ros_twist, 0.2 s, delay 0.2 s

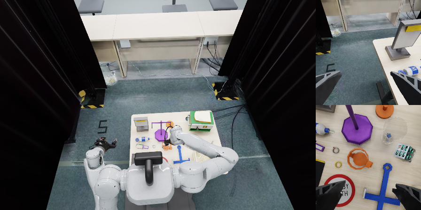R 301 -162 200, 20 3 -98, 18 -98 0, 79. L 353 315 227, 77 -19 -61, -23 -97 1, 79. Camera -155 -43 1414, 56 -1 -83, -5 -100 -2

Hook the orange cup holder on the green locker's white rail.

right_twist: {linear: {x: 0.035, y: 0.104, z: -0.140}, angular: {x: 0.03, y: -0.10, z: 0.12}}
right_gripper: {position: 0.026}
left_twist: {linear: {x: 0.000, y: 0.000, z: 0.000}, angular: {x: 0.00, y: 0.00, z: 0.00}}
left_gripper: {position: 0.079}
